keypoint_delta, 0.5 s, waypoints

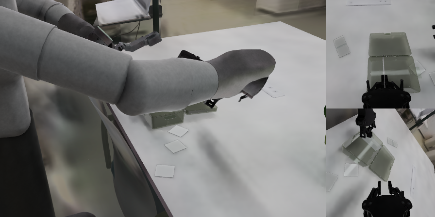R 136 497 910, -20 62 76, 50 -60 62, 21. L -37 544 1009, 61 76 23, 37 -1 -93, 1. Camera 613, 0 51 86, 100 0 0

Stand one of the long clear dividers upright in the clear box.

R500500500498503497502497503 L500514501497500503501500495
